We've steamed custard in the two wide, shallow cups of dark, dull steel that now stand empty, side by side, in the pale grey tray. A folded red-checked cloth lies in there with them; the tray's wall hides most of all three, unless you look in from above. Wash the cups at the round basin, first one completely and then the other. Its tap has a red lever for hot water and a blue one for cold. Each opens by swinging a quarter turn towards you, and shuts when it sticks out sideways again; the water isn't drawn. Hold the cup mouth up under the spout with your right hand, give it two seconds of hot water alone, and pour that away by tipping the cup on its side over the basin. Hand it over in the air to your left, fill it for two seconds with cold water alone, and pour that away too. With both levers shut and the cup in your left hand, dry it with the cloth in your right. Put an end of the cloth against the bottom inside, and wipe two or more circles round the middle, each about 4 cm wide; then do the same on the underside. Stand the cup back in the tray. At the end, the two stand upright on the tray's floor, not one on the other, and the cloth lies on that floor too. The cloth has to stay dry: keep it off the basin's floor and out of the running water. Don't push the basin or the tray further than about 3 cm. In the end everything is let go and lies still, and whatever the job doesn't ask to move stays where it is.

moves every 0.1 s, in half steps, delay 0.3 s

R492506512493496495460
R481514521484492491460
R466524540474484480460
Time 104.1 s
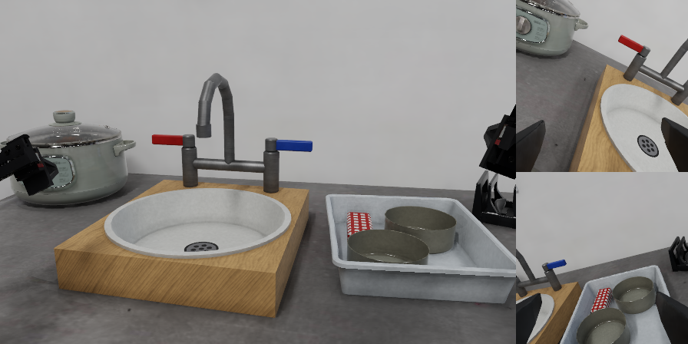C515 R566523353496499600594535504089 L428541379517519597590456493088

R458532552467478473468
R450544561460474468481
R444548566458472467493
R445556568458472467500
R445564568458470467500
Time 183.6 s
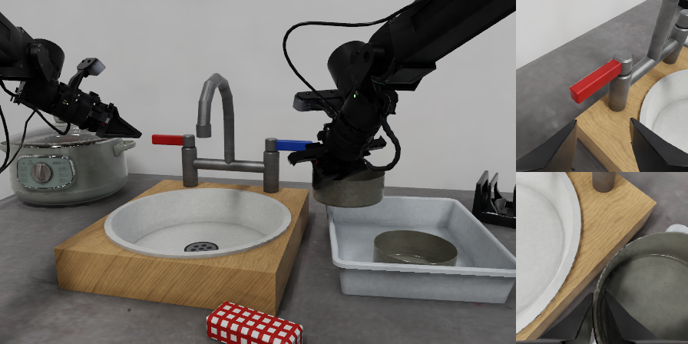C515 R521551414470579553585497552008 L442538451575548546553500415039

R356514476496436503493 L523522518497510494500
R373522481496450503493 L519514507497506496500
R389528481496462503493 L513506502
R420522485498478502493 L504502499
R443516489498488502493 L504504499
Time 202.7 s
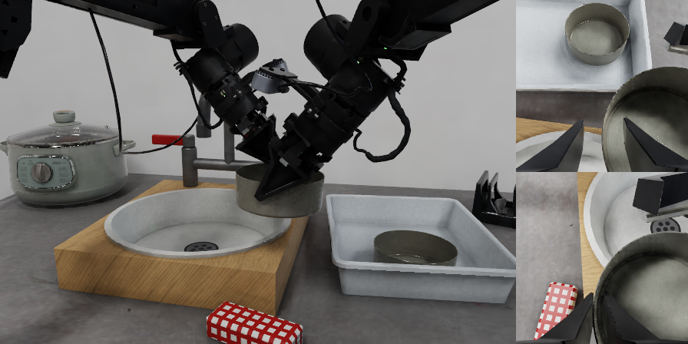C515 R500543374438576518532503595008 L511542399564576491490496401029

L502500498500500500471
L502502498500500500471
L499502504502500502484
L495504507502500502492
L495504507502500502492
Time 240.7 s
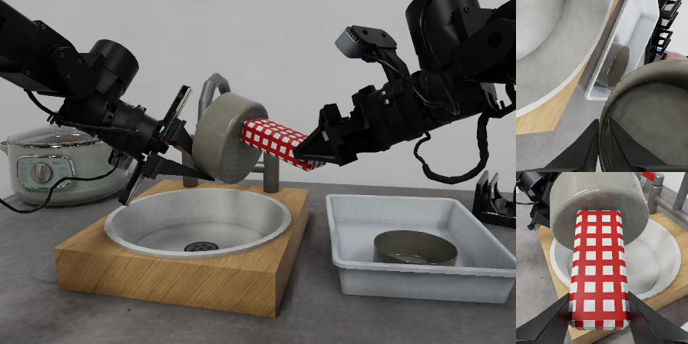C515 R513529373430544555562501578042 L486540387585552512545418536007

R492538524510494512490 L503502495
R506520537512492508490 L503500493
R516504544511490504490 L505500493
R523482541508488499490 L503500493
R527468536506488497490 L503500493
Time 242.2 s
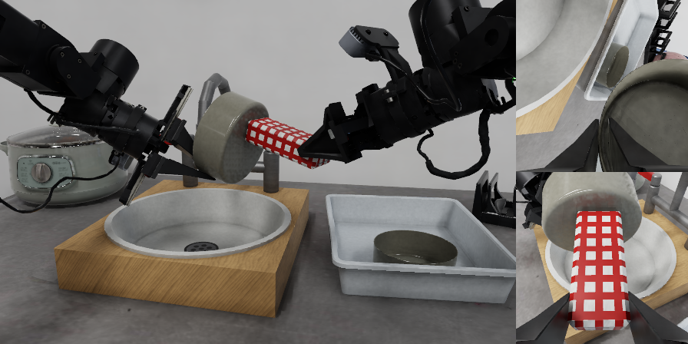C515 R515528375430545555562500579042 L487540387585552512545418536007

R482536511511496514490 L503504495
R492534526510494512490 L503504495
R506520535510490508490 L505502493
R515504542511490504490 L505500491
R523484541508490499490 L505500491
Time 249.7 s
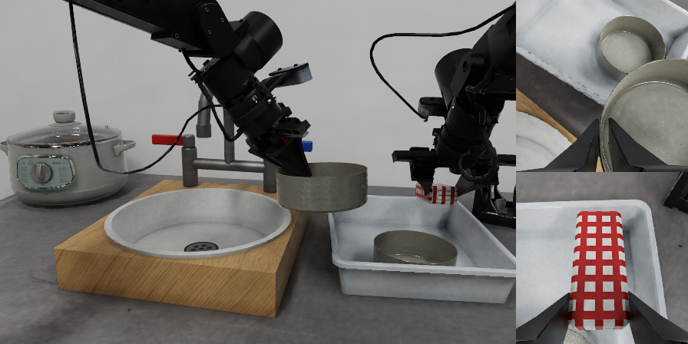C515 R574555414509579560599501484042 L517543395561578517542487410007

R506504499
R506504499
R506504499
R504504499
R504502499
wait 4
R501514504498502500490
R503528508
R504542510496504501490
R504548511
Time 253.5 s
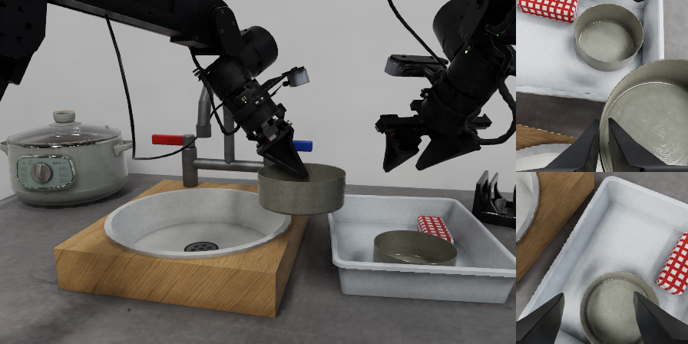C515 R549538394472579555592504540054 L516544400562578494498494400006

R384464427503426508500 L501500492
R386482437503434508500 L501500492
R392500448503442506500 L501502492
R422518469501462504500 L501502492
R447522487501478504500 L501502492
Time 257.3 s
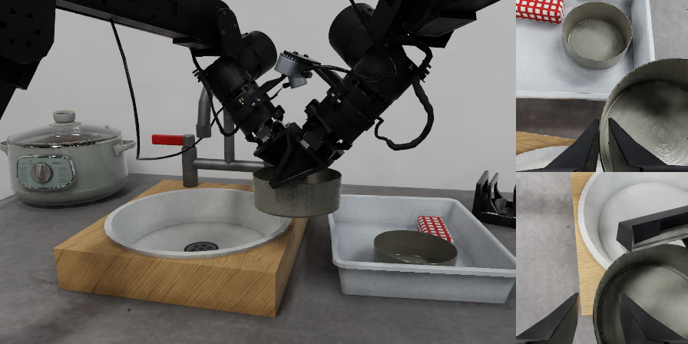C515 R506539375436574519535506593030 L516544399562578489492493401006

R496500499500500502470
R497500496500500500470
R498500498500500500484
R500498500500500500493 L499502504
R500498500500500500493 L499502504
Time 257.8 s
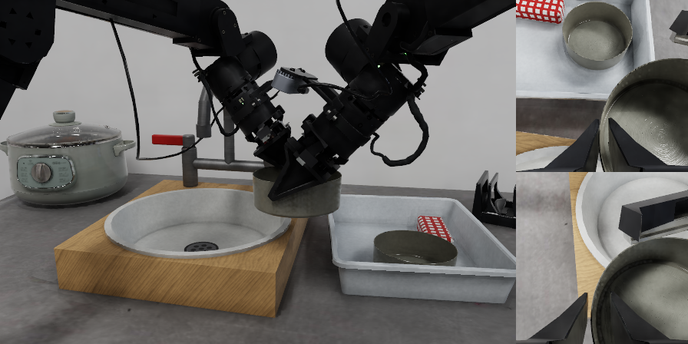C515 R505543375436574520535506593013 L516544398562578489491493401006

R500498500500500500493
L499500504500498500518
L499500504500498500518
L498502502502500502513
L502500500
L498488500
L492474501
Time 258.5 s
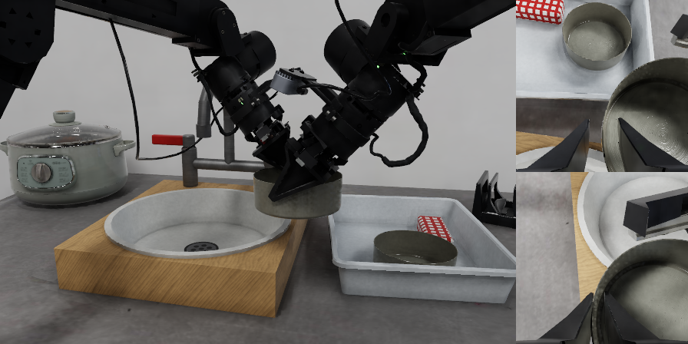C515 R505543375436574519535506593008 L516544399562578489492493401022

L483460505
L474454504
R513502516500508502493 L453450498504494499500
R526504532500516500493 L436446491504488497500
R551512562502530500493 L420456483507474493500
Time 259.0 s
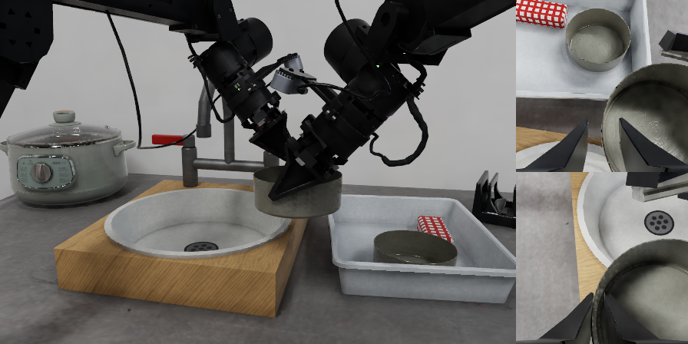C515 R505543375436574519535506593008 L514538400562578490492493401023

R567518584504540497493 L417474478508464490500
R583524603506548497493 L410484475512452490500
R586528609506548497493 L403484478516444487500
R586528613506548497493 L390484476518438487540
R586528613506548499493 L384484473518434485540
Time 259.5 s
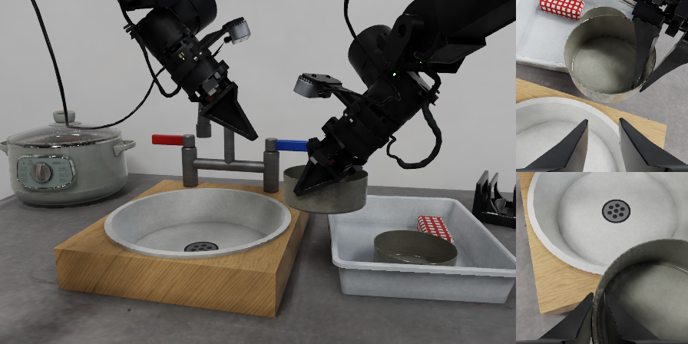C515 R515545387442575533554505584008 L496529394566575504512496401023

R578528600506544499493 L388486475516436485540
R570528589506538499493 L395488478516438487532
R550520566506528499493 L418492484513450492520
R537514550504520499493 L435492487511460494507
R519506527504510499493 L463494498508478497500
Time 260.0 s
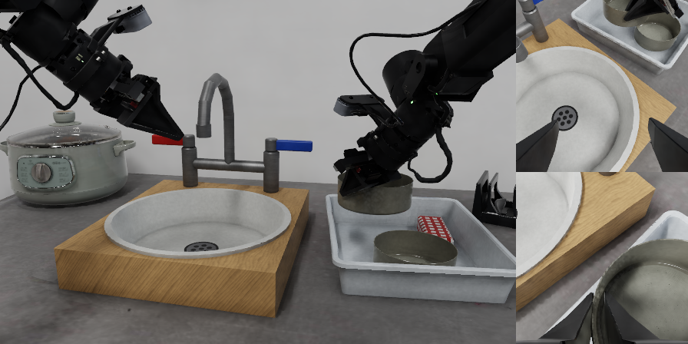C515 R535554411459575553581503559008 L469526384562565544557502418074

R508502513 L483496505504490499500
R503500506 L495498507
R503502504 L499498504
R503502504 L499498504
R503502504 L499496504
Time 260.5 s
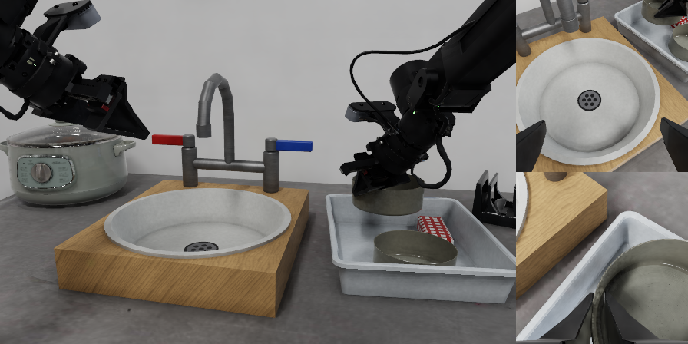C515 R541556419465574558587502550008 L459525381554560559573502432087

R503502504 L499496504
R503502504 L499496504
R503502504 L499496504
L499496504
L499496504
L498498502
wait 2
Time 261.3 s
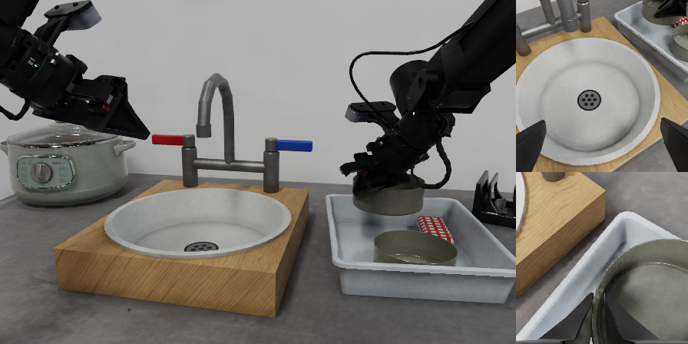C515 R542556420466573559587501549008 L459525381554560560573502432087

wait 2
R499516504
R498530511
R496550513502500500493
R496562513
R496554511
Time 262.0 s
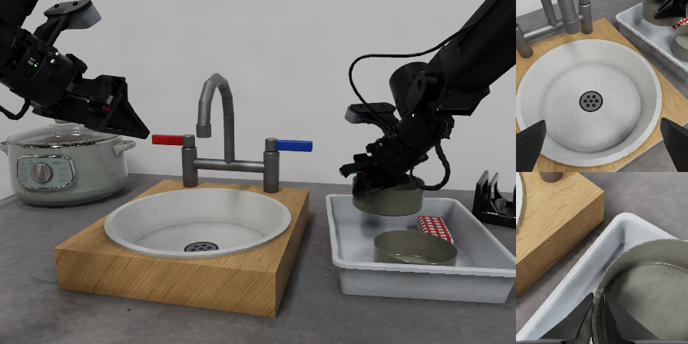C515 R542558420466573559587501549008 L459525382553559560574503432087

R495544509
R495532507
R497530505
R498518500
R498506498
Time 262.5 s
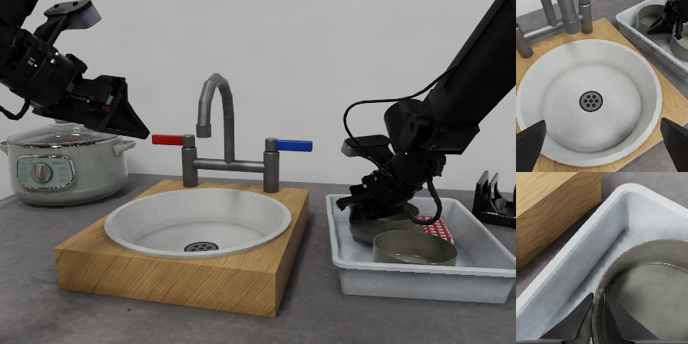C515 R541570423466573559587500549008 L459525382553559560573503432087

R497504496500500500517
R497504496500500500517
R499506494498498500513
R497506494
R498492490
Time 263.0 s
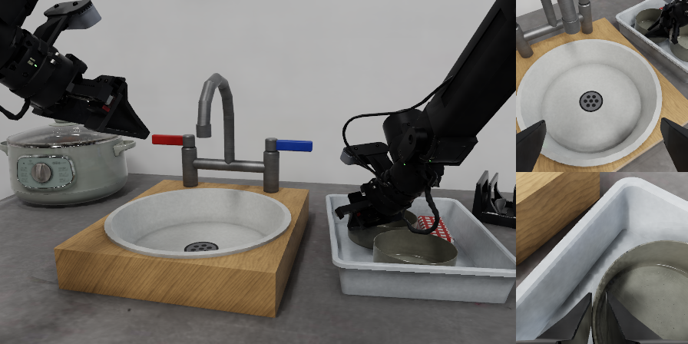C515 R541573423466572561587499549016 L459525382553559560573503432087

R502478487
R505460481
R508448478
R513434447502504502500
R518428418505510503500
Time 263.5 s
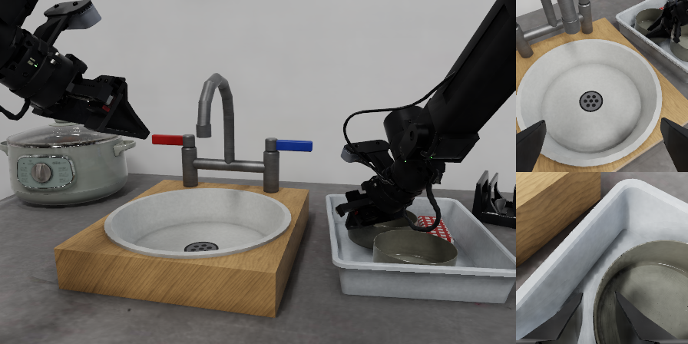C515 R542570423466572561587499549024 L459525382553559560573503432087

R522428391509518507540
R524432378514524508540
R522442381516526509540
R518444391518524509532
R514460416513520506520
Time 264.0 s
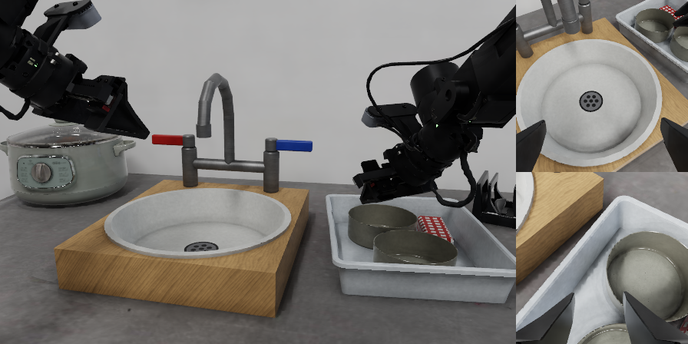C515 R546553406470567567590498543047 L459525382553559560573503432087

R510470437509516505508
R506492464501508504500
R503502483
R501506492
R501506494
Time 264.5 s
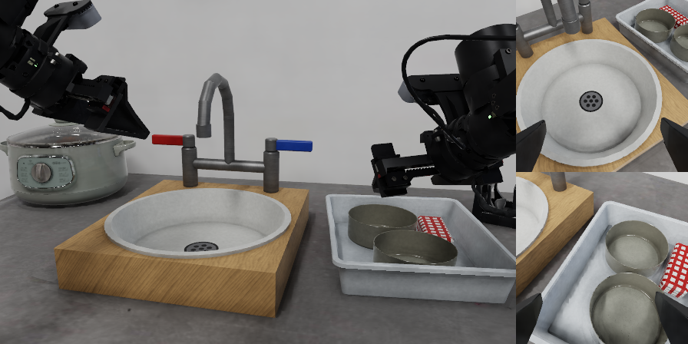C515 R549542385478556580596498528088 L459525382553559560573503432087

R501506494
R501504494
R501504494
R501504494
R501504494
R501504496
R501504496
R501502496
R501502496
R501502496
R501502496
R501502496
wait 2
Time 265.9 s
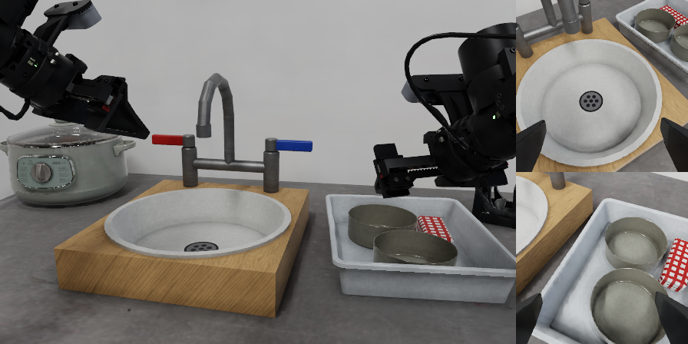C515 R549542384478557579596499527088 L459525382553559560573503432087

hold
hold
hold
hold
hold
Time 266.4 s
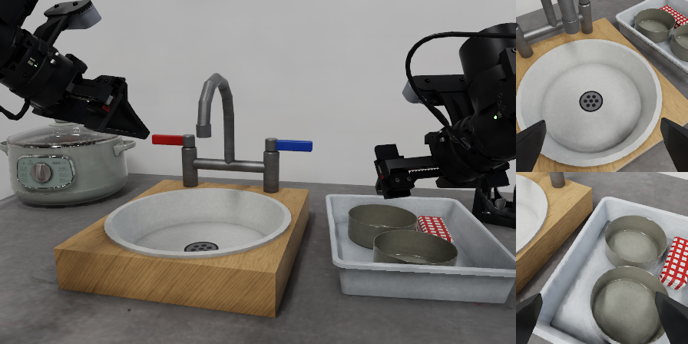C515 R549542384478557579596499527088 L459525382553559560573503432087

hold
hold
hold
hold
hold
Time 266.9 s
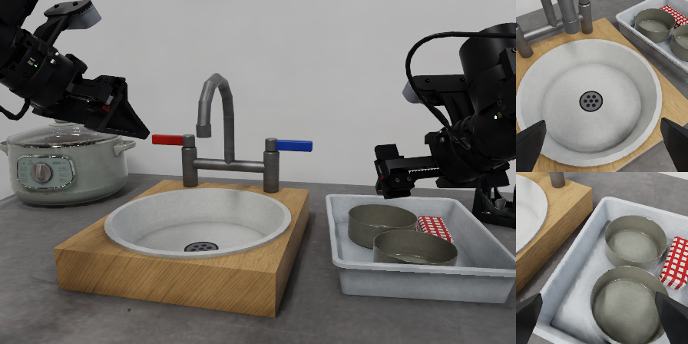C515 R549542384478557579596499527088 L459525382553559560573503432087

hold
hold
hold
hold
hold
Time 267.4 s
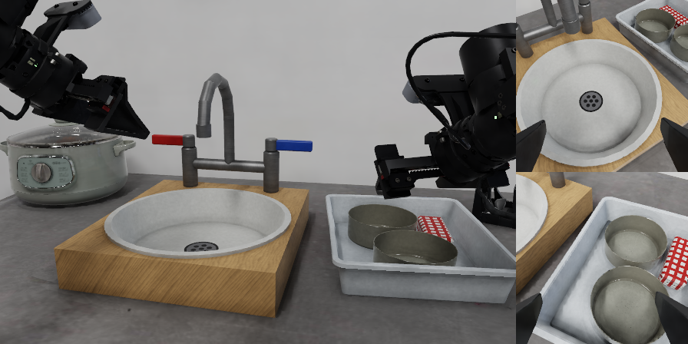C515 R549542384478557579596499527088 L459525382553559560573503432087

done
